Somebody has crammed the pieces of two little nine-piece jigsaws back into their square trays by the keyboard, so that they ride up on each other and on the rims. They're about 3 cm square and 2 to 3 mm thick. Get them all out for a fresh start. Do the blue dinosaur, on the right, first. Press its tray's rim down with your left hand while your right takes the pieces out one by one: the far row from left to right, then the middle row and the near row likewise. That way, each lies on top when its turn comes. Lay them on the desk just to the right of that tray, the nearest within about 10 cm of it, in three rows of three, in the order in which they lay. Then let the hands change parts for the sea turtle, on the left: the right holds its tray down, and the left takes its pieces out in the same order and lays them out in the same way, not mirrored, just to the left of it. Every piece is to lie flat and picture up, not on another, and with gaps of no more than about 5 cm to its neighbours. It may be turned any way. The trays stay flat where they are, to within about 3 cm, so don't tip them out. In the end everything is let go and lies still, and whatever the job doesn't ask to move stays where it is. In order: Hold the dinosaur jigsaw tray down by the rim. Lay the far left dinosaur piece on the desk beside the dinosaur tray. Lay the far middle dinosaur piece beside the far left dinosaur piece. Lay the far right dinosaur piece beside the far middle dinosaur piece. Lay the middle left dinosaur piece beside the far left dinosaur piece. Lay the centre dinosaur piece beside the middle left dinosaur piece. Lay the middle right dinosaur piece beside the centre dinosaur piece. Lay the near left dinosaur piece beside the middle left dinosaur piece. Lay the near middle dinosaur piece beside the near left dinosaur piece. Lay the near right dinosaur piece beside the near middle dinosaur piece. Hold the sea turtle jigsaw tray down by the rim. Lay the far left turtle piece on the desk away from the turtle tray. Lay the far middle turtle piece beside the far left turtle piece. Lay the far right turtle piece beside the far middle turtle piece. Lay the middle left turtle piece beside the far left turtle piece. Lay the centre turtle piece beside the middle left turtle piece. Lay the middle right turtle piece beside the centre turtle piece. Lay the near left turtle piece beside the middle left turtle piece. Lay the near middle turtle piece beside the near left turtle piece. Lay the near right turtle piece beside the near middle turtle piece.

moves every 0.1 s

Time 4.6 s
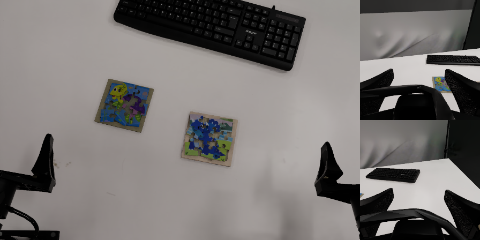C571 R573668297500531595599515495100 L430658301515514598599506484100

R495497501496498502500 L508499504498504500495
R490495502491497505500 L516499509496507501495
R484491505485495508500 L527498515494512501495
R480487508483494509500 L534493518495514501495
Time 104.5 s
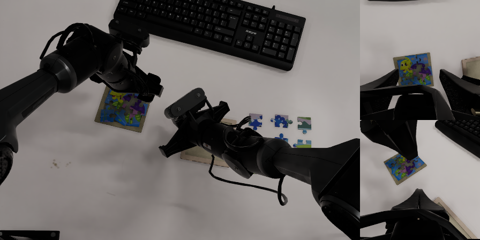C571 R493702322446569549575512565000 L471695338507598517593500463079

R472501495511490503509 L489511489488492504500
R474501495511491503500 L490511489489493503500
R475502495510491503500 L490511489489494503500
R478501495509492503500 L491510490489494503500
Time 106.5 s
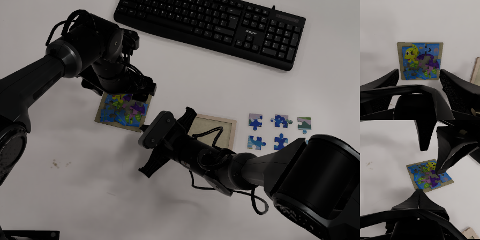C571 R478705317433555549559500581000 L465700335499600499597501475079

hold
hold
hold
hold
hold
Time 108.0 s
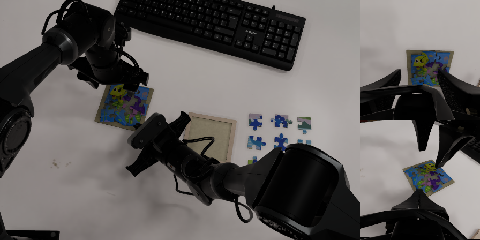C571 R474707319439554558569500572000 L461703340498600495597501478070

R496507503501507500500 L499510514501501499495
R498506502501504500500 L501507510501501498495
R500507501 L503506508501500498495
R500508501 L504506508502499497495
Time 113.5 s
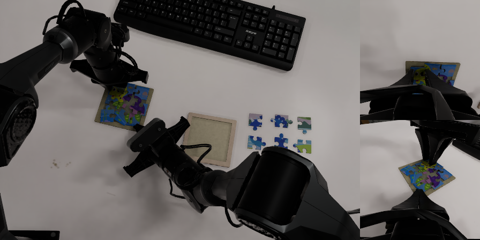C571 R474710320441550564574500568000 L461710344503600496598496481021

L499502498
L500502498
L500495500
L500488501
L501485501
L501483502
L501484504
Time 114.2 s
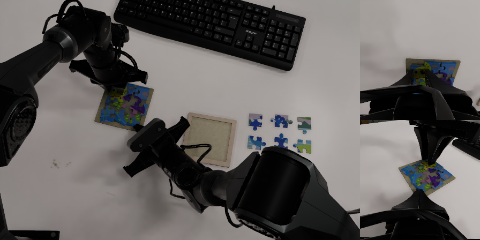C571 R474710320441550564574500568000 L460709343502600494598497481021

L502486505
L502486506503500499500
L502487506503500499500
L502487506503500499500
L502487506503500499500
L502488506503500499500
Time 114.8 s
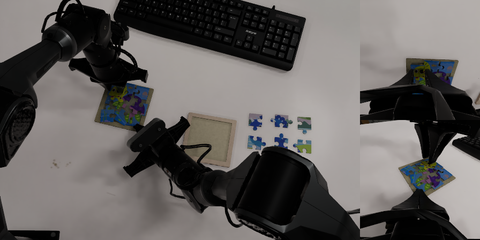C571 R474710320441550564574500568000 L461707343503600495598496481021

L501491504
L500496502
hold
hold
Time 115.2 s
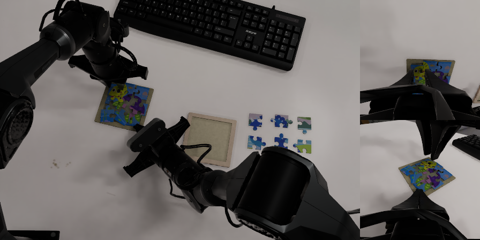C571 R474710320441550564574500568000 L461706344503600496598496481021

hold
L500499500500506501528
L499498499501512501528
L498498499501519501515
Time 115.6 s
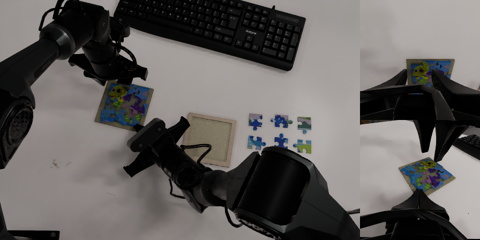C571 R474710320441550564574500568000 L461705344503600496597496475048

L498499499501523501500
L498499498501525501500
L498499498501526501500
L498499498502526501500
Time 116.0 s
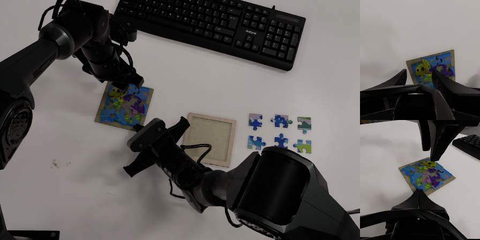C571 R474710320441550564574500568000 L460705344502600497586496450048

L498499498502526501500
L498501497502526501500
L498502496501526501500
L499503495501526501500
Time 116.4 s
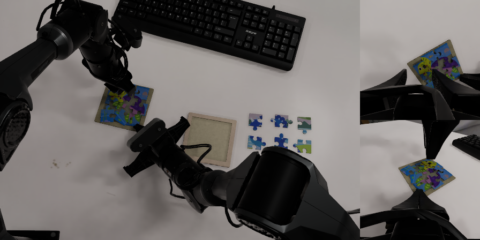C571 R474710320441550564574500568000 L460704344502600498569498428048

L499503495501526500500
L499504495501526500500
L499504496501526500500
L499504497502526500500
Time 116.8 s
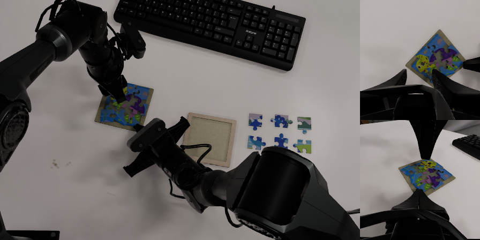C571 R474710320441550564574500568000 L459704343502600498546497411049

L498503498502526500500
L498503498502526500500
L498503498502526499500
L498504498502526499500
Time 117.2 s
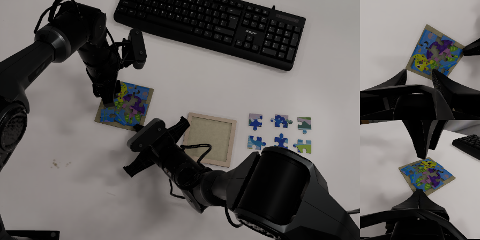C571 R474710320441550564574500568000 L459703342503600499518498402049

L498504498502526499500
L499504497502526499500
L499503497501526499500
L499503497501523499500
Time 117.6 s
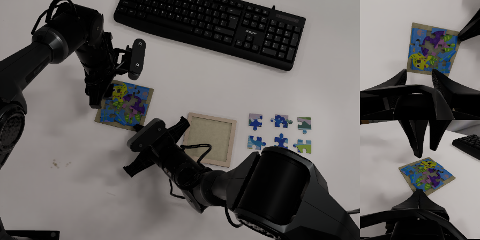C571 R474710320441550564574500568000 L459703342504600499489500401049

L499503497501520498500
L501506497500512498500
L502509498500504497500
L503511498499499497500
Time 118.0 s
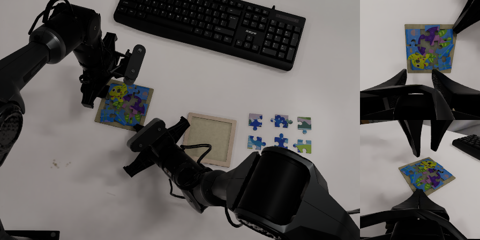C571 R474710320441550564574500568000 L458704342506600500476501403049

L502512498499498497500
L502511497
L501511496
L501510496
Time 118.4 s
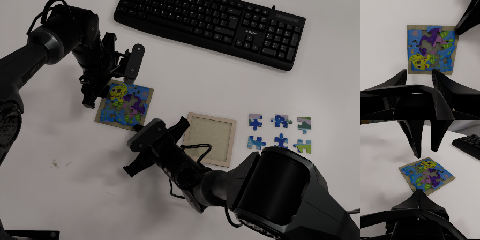C571 R474710320441550564574500568000 L459704342508600500477502403049

L501509496
L501509496
L501509496
L501508497
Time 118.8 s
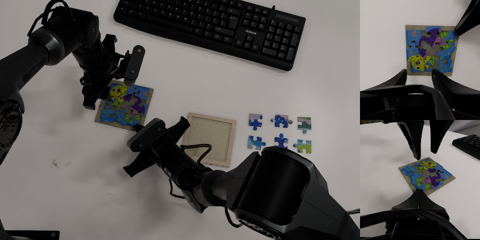C571 R474710320441550564574500568000 L459705342508600499478501403049

L500505498
L500503499
hold
hold
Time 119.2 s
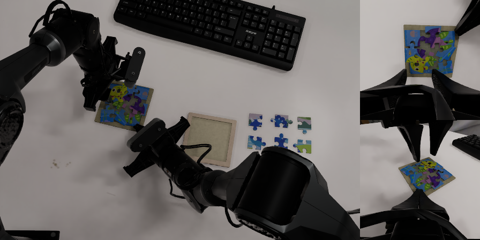C571 R474710320441550564574500568000 L459706341508600499478501403049

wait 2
L504505499499499500500
L507511498498498501500
L506512498498498501500
L506510499
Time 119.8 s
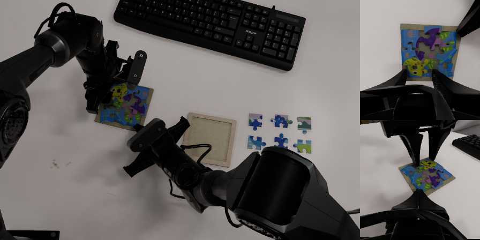C571 R474710320441550564574500568000 L459710340508600496479498402049

L504505500
L503503500
L503503500500499500495
L503502499500499500495
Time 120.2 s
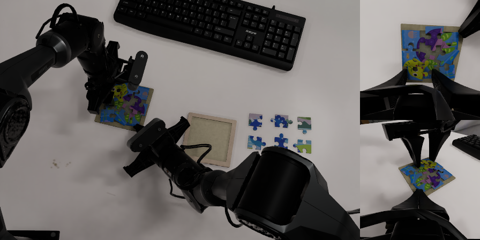C571 R474710320441550564574500568000 L460711341508600497479499402046

L503502499500499500495
L503502498500500500495
L502502498500500500495
L502502498500500500495
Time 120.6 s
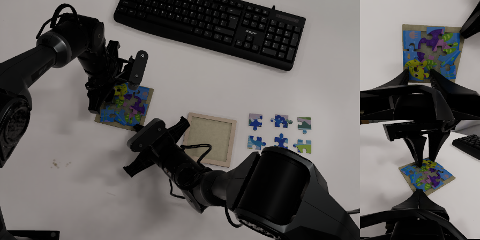C571 R474710320441550564574500568000 L460711341508600498480499402040

L502502498499500500495
L501502498499500500495
L501502498499500500495
L501501498499500500495
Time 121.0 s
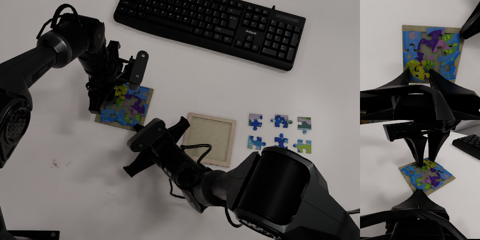C571 R474710320441550564574500568000 L460711341508600498480499402037

L501501498500500500495
L498495502500500500509
L496488505
L496484504
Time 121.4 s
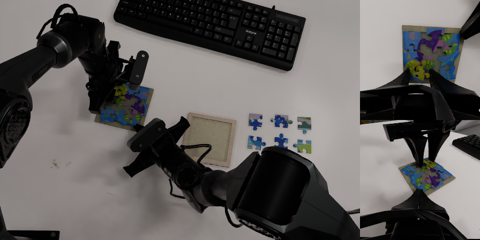C571 R474710320441550564574500568000 L460710341508600497480499402037

L497481505
L497482506
L497483508
L497485508503500499500
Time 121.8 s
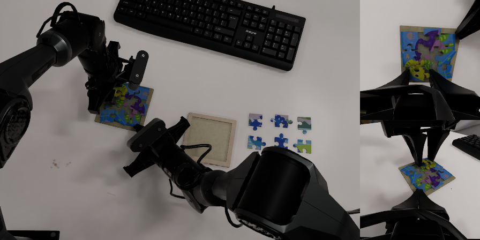C571 R474710320441550564574500568000 L460710340507600495479497402037

L497485509504500499500
L497485509504500499500
L497485509504500499500
L498488507
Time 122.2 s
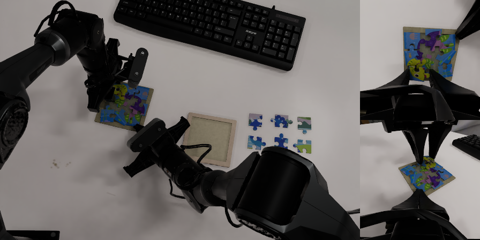C571 R474710320441550564574500568000 L460707341508600497480499402037

L498492505
L498496502
hold
hold
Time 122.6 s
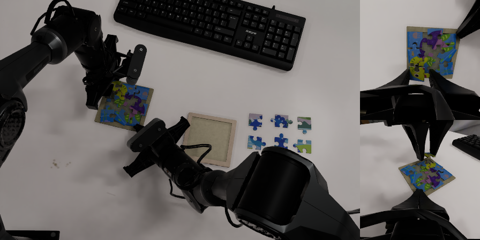C571 R474710320441550564574500568000 L460706342509600498480500402037

hold
hold
L487500503501499500500
L473500506502497500500
L461501507504496501500
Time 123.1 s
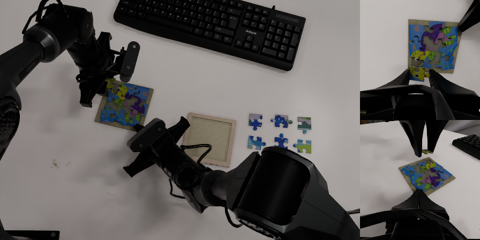C571 R474710320441550564574500568000 L455705343509600499482501402037

L456503507504496501500
L456504508505497501500
L471504506504498501500
L471503506504498501500
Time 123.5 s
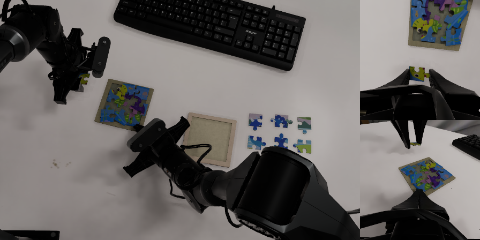C571 R474710320441550564574500568000 L442705346508600504486505401037

L467503506504497501500
L461503507505497501500
L470504506504498501500
L470504506504498501500
